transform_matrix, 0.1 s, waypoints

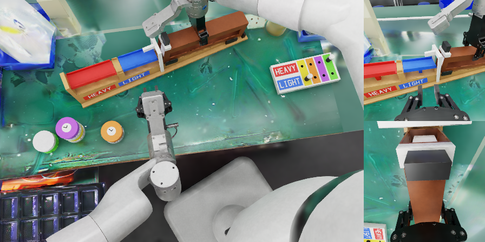R 554 -158 100, -3 -8 -100, 99 -14 -1, 48. L 453 55 157, 87 -32 -37, -35 -94 -1, 23. Camera 192 124 948, 19 -12 -97, -53 -85 0
right matrix: 0.134 0.991 -0.025 0.554 0.988 -0.136 -0.079 -0.158 -0.081 -0.014 -0.997 0.100; gripper: 0.048
left matrix: 0.349 -0.348 0.870 0.453 -0.135 -0.937 -0.321 0.055 0.927 -0.006 -0.374 0.157; gripper: 0.023

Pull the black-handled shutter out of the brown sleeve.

right matrix: 0.132 0.991 -0.015 0.555 0.988 -0.133 -0.084 -0.158 -0.085 -0.004 -0.996 0.096; gripper: 0.026
left matrix: 0.347 -0.348 0.871 0.452 -0.132 -0.938 -0.322 0.054 0.929 -0.004 -0.371 0.157; gripper: 0.022
